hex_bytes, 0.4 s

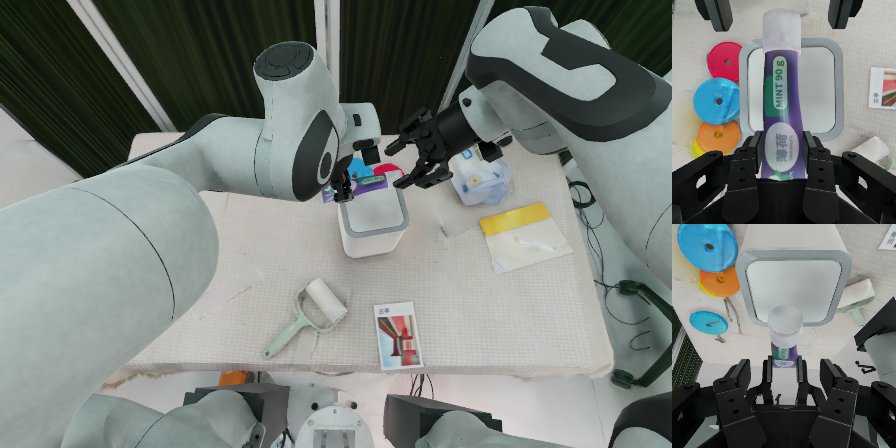R 114 581 356, -67 73 -12, 17 0 -99, 61. L 21 625 340, 24 97 4, 15 1 -99, 34. Camera 874, 0 92 38, 100 0 0

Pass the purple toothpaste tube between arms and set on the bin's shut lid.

80B7FD87480080080048D7FB7FD7FF800800800FEC
